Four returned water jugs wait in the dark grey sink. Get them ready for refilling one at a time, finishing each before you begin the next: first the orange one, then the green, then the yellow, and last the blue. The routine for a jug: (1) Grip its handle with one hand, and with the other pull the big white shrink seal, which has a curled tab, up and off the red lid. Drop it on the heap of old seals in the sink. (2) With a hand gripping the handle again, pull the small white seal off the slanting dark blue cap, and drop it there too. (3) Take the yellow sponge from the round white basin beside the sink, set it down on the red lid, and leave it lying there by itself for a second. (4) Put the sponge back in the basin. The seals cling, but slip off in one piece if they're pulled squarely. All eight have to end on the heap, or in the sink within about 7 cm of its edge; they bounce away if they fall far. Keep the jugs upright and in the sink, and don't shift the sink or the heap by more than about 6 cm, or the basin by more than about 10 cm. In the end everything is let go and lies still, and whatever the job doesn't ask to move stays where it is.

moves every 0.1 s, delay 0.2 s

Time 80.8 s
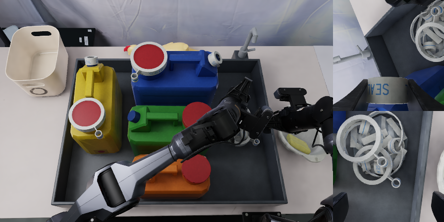C565 R584687323482596523598517506090 L551666334540570560461572443040

R540521501493517495500 L524539508503500503490
R539519501494517495500 L518541510503500504490
R539517502494516495500 L516542511504501504490
R540517502494516495500 L513542512504501504490
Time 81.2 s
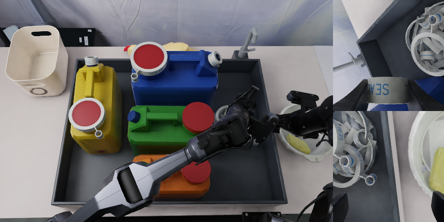C565 R596695322488598514598514485090 L558678336536570561458571443040

R539517502494516495500 L511542513504501504490
R528511503497511495500 L507533508503501503490
R525510502497509495500 L504530508502502503490
R524510502498508496500 L502527507502502503490
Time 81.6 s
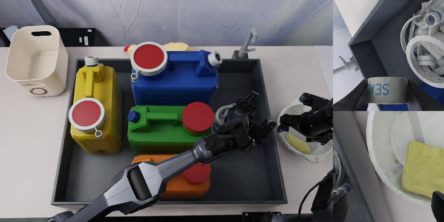C565 R606701321493600507594509466090 L561689340533569564455571446040

R524511502498509496500 L502526508502502503490
R521509502498507496500 L501524507501502503490
R517508503499506496500 L499523508
R515507503499505497500 L498520508
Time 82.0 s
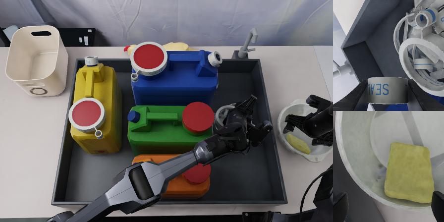C565 R612704321496600503590505457090 L561696341532569565452571448040

R513507503499504497500 L498517507
R513506502499504497500 L499515507501501501490
R512506502499504497500 L499513506
R512506502500504497500 L500513506
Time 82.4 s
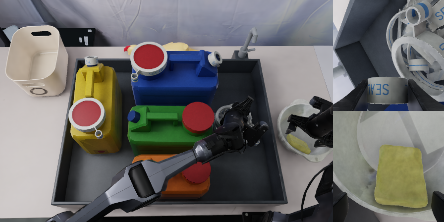C565 R615707321497600500588503452090 L560701343531569565450570449040

R512506503500503497500 L499514506500501501490
R510504503500502497500 L499511504
R508502503501501497500 L500510503
R506500504501500497500 L501510502
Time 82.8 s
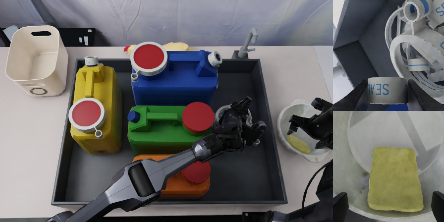C565 R617709320497600499586502449090 L560702345531569566450571450040

R506500504501500497500 L501508501
R505500503501499497500 L501508501
R505500503 L501507501
R504500503 L501506501
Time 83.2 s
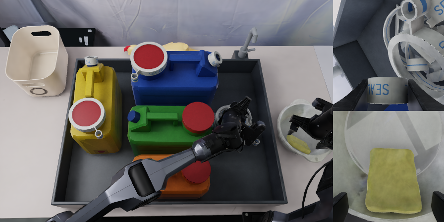C565 R618709320498600498585501448090 L559703345531569565450570449040

R502500502 L500506501
L499504501
hold
hold
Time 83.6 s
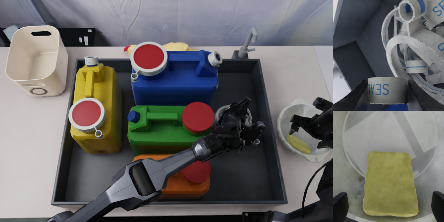C565 R619709321500600499585499448090 L560705345531569565450570449040

hold
hold
L500499500500500500523
L500499500500500500523
L500499500500500500519
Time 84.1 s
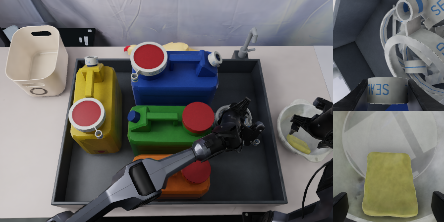C565 R619709321500600499585499448090 L559705345531569565449570450041

hold
hold
hold
hold
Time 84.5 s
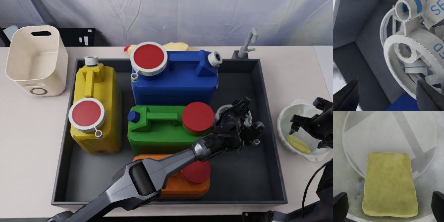C565 R619709321500600499585499448090 L559705345531569565449570450061

R500508500500501500500
R500516501
R499523500500502501500
R498525498500503501500
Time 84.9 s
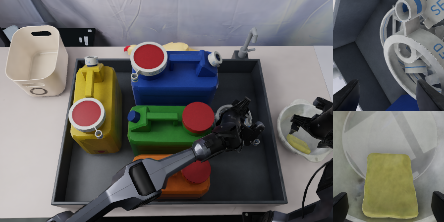C565 R620710321501600500585499448090 L559705345531569565449570450061

R498523497
R498515498
R498512498
R497511498
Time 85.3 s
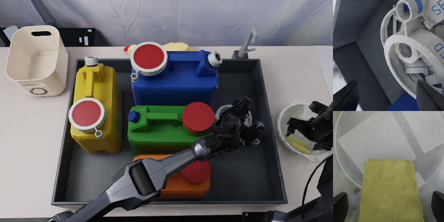C565 R620717322501600500585499447090 L560705345531569565449570450061

R497512498
R497512498499502501500
R497512498
R497511497
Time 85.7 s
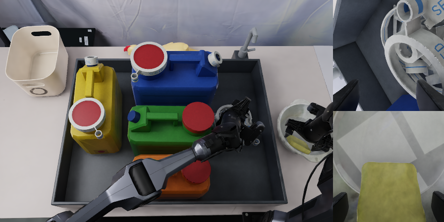C565 R620719322501600500584499446090 L560705345531569565449570450061

R498509497
R498506497
R498504497
R497502497
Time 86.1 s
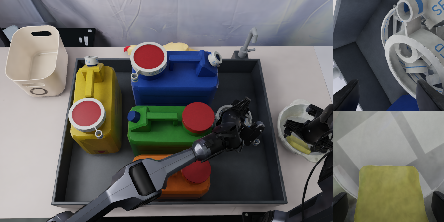C565 R620723322501600500584499445090 L560705345531569565449570450061

R497502496
R498502497
R498501498
hold
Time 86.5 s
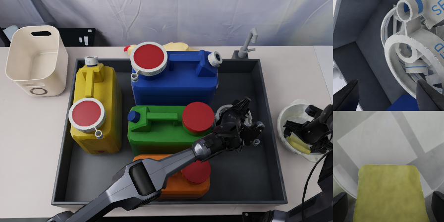C565 R619723321500600499584499445090 L560705345531569565449570450061

hold
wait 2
R500499501500501500495
R500499501500501500495
R500500500500500500492
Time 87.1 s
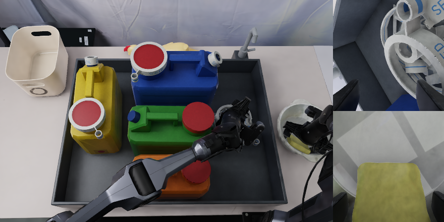C565 R619723321500600499583499445089 L559705345531569565449570450061

R501500500500500500492
R501500500500500500492
R500500501500500500492
R500500501500500500492
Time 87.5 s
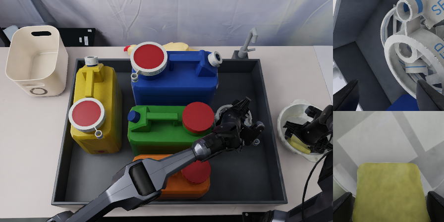C565 R619723321500600499583499444078 L559705345531569565449570450061

R500500500500500500492
R500500500500500500492
R500500500500500500492
R500500500500500500492
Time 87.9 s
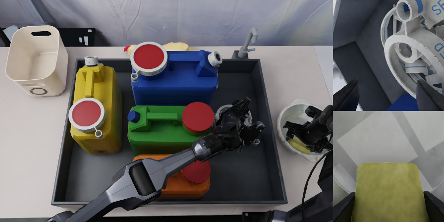C565 R619723321500600499583499444067 L559705345531569565449570450061

R500499500500500500492
R500500500500500500492
R500500500500500500495
R500500500500500500506
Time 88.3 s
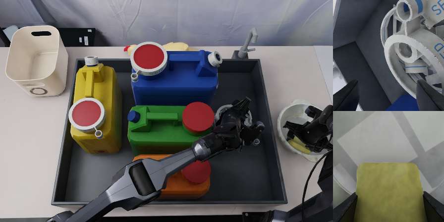C565 R619723321500600499583499444063 L559705345531569565449570450061

R500485500
R501471501
R500458501 L502496498500499499500
R499452500 L503493497499498497500
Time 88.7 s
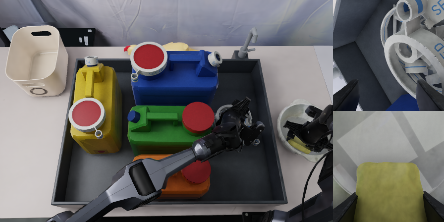C565 R619722321500600499583499444063 L559705345531569565449570450061

R494462499501499499500 L505479493498494491500
R491473499502499499500 L507469490496490486500
R490484500 L507469491496490487500
R488487501502499499500 L505461490495490485500
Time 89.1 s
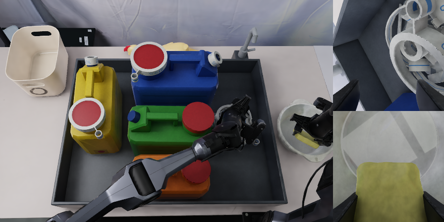C565 R619710322501600501583499444063 L560702346531569566454571447061

R486486502503498499500 L502458491493490484500
R487488501503499499500 L500467493494492486500
R485489501503499499500 L497463495493492485500
R483488501503499498500 L494459496492492484500
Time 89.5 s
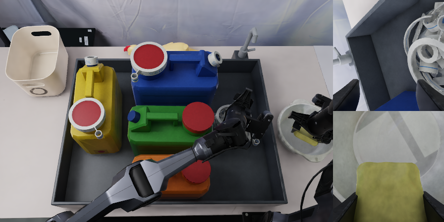C565 R617706323503600503584500446063 L561692344533567566470574440061

R485490501502498499500 L493464497493493486500
R484489501503498498500 L489461499493493484500
R482488501504498498500 L486459500492492482500
R484489501503498498500 L488466500493494484500
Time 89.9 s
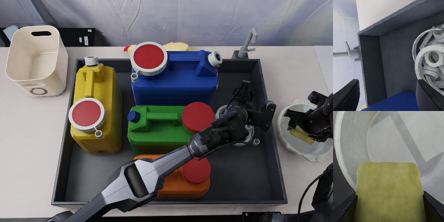C565 R612702324504600507585500447063 L560680343538567564488572432061

R484488503504498498500 L484467499493494482500
R482487504505498498500 L478468497492494481500
R485490503504498498500 L482474498494495484500
R485489503505498497500 L477476497493494483500
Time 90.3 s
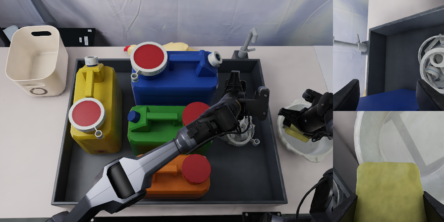C565 R606699325505599511586501449063 L554670343543566562505567426061

R484488504506498497500 L471481495492493483500
R486489504505498497500 L473485495492494485500
R485488504506497497500 L470486497491492485500
R483487504506497497500 L466488498490491485500
